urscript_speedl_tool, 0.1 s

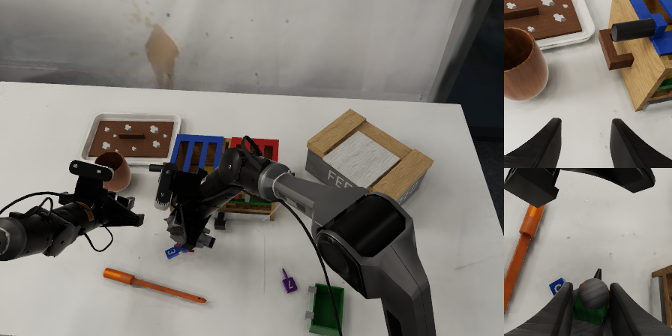R -148 714 456, -61 79 5, 6 -2 100, 25. L -264 710 502, 21 66 72, 95 3 -30, 35. Camera 821, 0 77 64, 100 0 0

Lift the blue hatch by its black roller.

speedl(in_tool([0.000, 0.000, 0.000, 0.00, 0.00, 0.00]), a=5) # right
rq_move(255) # right
speedl(in_tool([0.044, -0.013, 0.012, 0.08, -0.15, -0.62]), a=5) # left
rq_move(164) # left
